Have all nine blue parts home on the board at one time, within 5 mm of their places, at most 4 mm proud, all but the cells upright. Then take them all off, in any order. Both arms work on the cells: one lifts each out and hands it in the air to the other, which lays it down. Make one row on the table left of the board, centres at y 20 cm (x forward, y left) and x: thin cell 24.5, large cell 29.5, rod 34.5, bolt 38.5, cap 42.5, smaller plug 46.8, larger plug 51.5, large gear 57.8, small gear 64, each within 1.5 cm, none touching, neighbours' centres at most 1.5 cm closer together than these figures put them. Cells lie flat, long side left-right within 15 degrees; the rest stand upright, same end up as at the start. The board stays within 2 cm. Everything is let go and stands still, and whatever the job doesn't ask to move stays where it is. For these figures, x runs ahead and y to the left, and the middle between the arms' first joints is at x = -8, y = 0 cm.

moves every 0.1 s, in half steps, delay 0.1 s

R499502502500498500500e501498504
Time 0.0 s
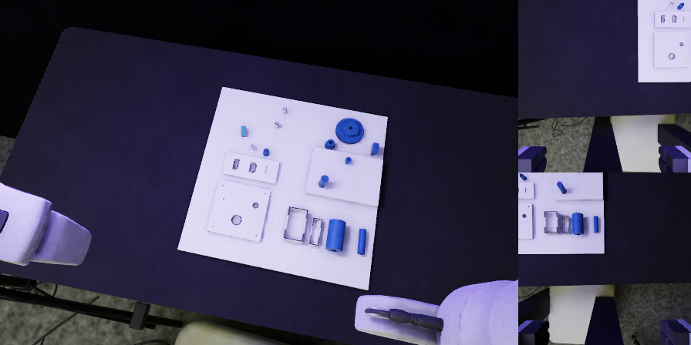C570 R550627248499600499598500480078e525539137 L427626275501600498598499479079e403539163

R500506513500490500500e503494516
R501514525500480500500e508486534
R500526542500466500500e515478559
R496542560498454499500e521470588
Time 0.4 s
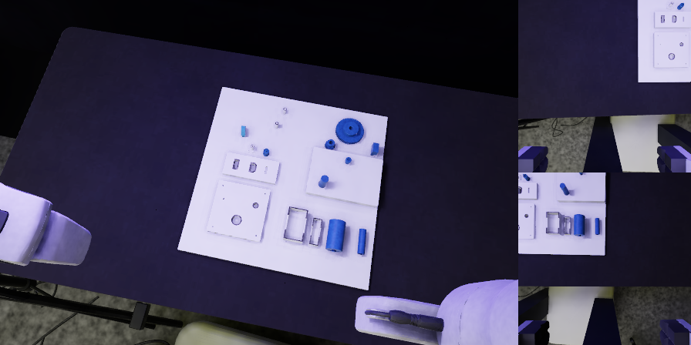C570 R550627248499600500598500482078e525539137 L427626275501600498598499479078e403539163

R493558575496444499500e528464618
R491572589494436500500e533462644
R488586599492428500500e532468665
R486600605492422498500e532476680
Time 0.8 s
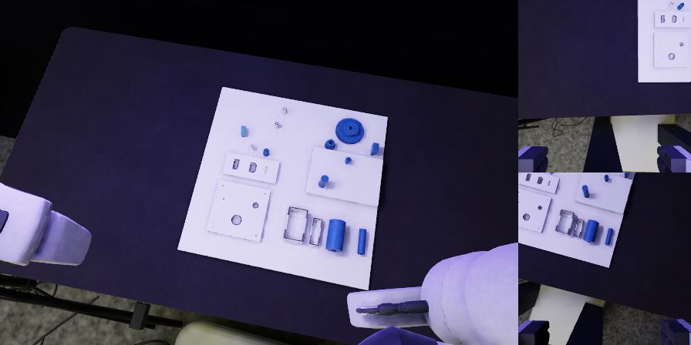C570 R550633257500600502599500512078e528535149 L427626275501600498598499479078e403539163

R481612607492416498500e532488688
R478624604494414498500e528502693
R474632599494412498500e524516692
R473638592494412498500e520528686
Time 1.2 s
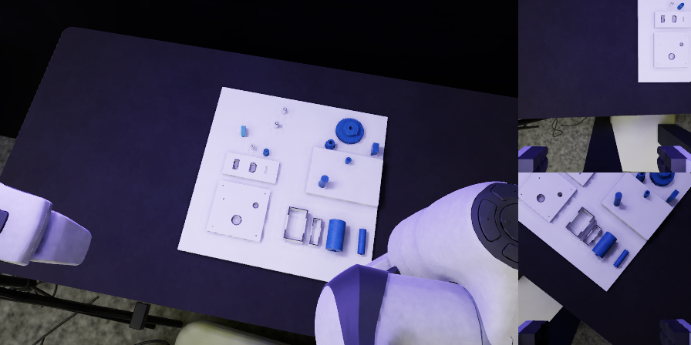C570 R547647271500600502586499551078e532533171 L427626275501600498598499479078e403539163

R470640583494414498500e516540679
R469640574494418498500e510550669
R468636563496422499500e507558653
R469630553496428499500e503562637
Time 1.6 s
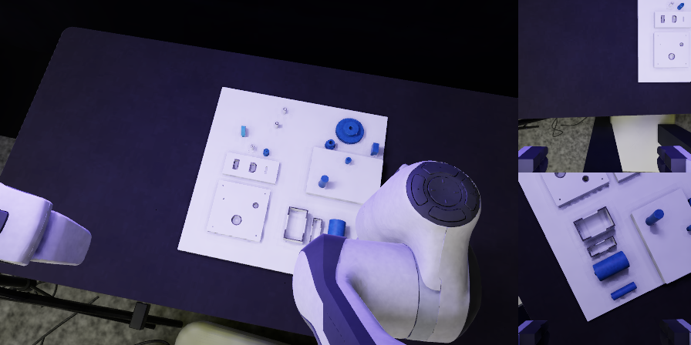C570 R543666282500600501557499582078e534537194 L427626275501600498598499479078e403539163

R472618542498436499500e501560618
R477602533498446499500e501556599
R482582526498458499500e500548575
R488558519498470499500e500536554
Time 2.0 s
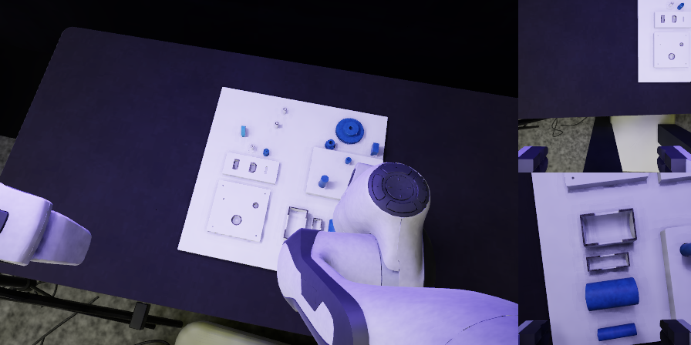C570 R539682287500600500529500596078e535544210 L427626275501600498598499479078e403539163

R491534514500480500500e500522534
R495518511500488500500
R498510508500492500500
R496508505
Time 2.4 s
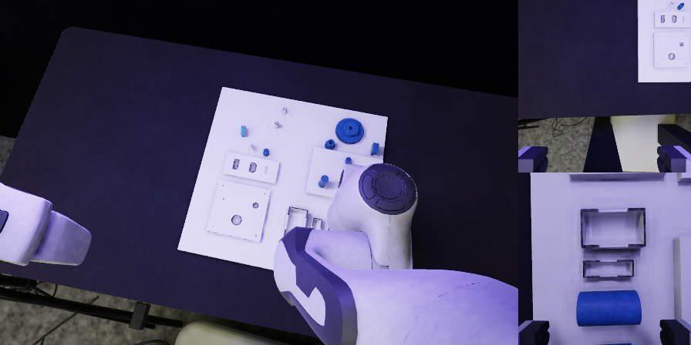C570 R538686288500600500521500598078e535547215 L427626275501600498598499479078e403539163

R497510503
R497510503
R497510503
R497510503
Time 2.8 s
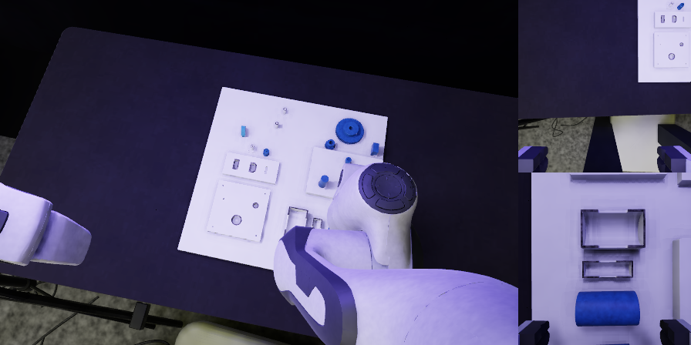C570 R538686288500600500520500598078e535548215 L427626275501600498598499479078e403539163

R499508502
R499506502
hold
hold
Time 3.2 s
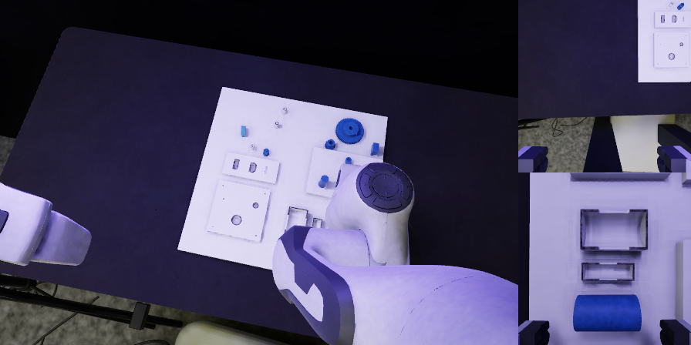C570 R537688289499600500519501598078e535548216 L427626275501600498598499479078e403539163

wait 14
R503510499
R504520499
R506526500
R506532500
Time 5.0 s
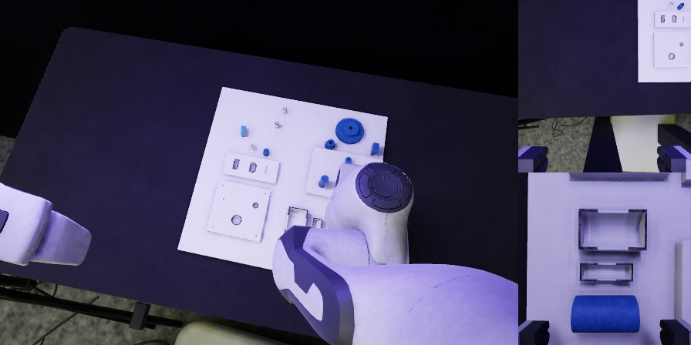C570 R537688289500600500519500598078e535549216 L427626275501600498598499479078e403539163

R506536500
R506534502
R506534502
R505530504
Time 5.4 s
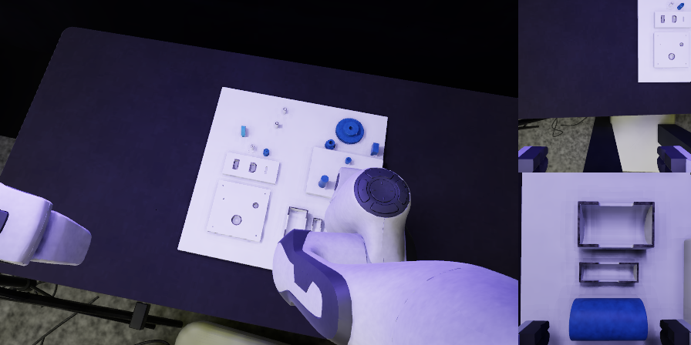C570 R537691288500600500519500598078e535550218 L427626275501600498598499479078e403539163

R506524506
R506518508
R506512508
R506510508
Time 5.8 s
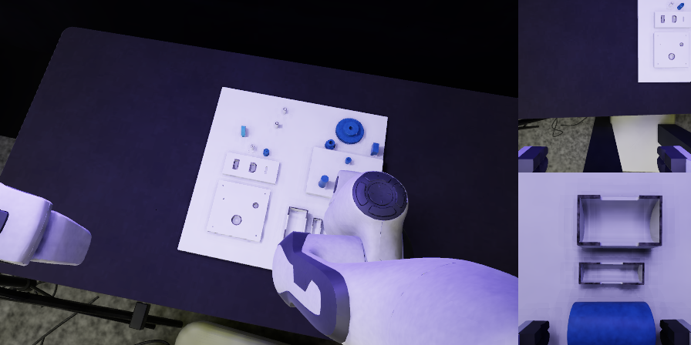C570 R537693288500600500519500598078e535552220 L427626275501600498598499479078e403539163

R506510508
R505510506
R503510503
R501506503
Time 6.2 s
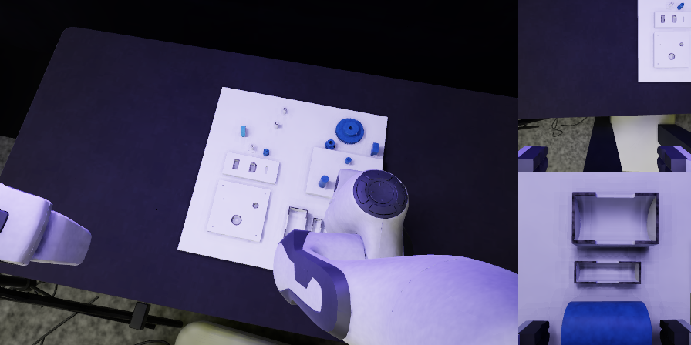C570 R538694289500600500519500598078e535552221 L427626275501600498598499479078e403539163

hold
hold
R500496500501500498474
R501496498501500498474
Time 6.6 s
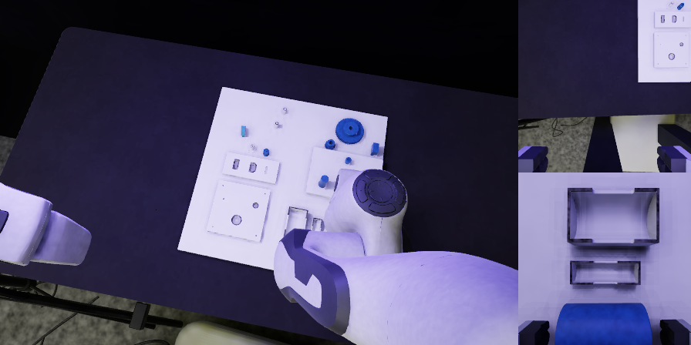C570 R538695289500600500519500598071e535553222 L427626275501600498598499479078e403539163

R501498498501502498490
R499498497500502500494
R497498497500502500494
R497498497500500500494
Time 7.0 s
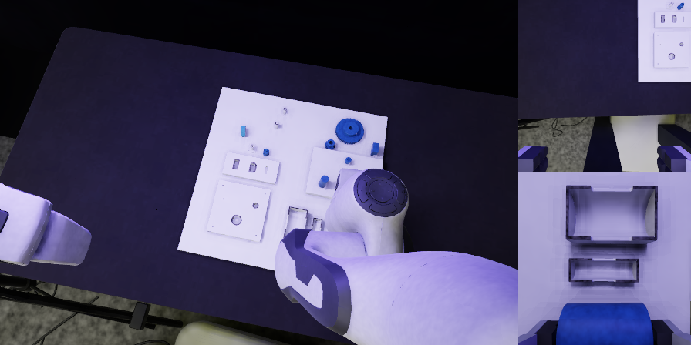C570 R538695289500600500519500598059e535553221 L427626275501600498598499479078e403539163

R497500497500500500504
R497504497
R499504497
R499504496
R501504496
R501502496
R501502496
R501502496
R501502496
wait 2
R501488498
R501474496
R490438499
R477402499
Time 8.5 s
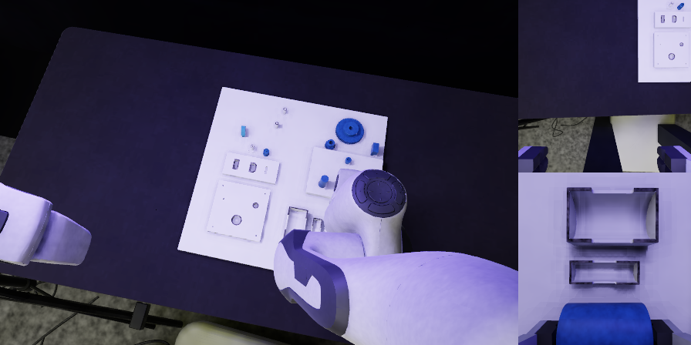C570 R538695289500600500519500598059e535552221 L427626275501600498598499479078e403539163

R450406505
R429424507498502499500
R420452507
R432476504
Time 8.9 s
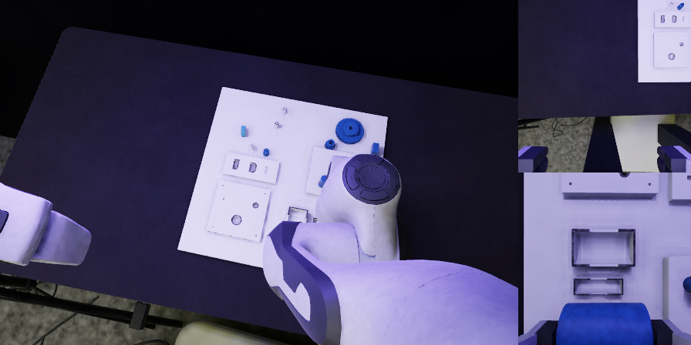C570 R532685292500600501520499598059e532548216 L427626275501600498598499479078e403539163

R446490504
R462492509
R469494511
R474494515
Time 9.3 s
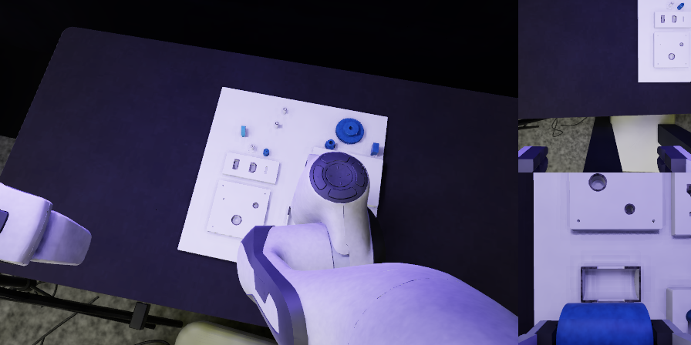C570 R523684292500600501520499598059e529547215 L427626275501600498598499479078e403539163

R474496515
R476498516
R481504515
R485510514
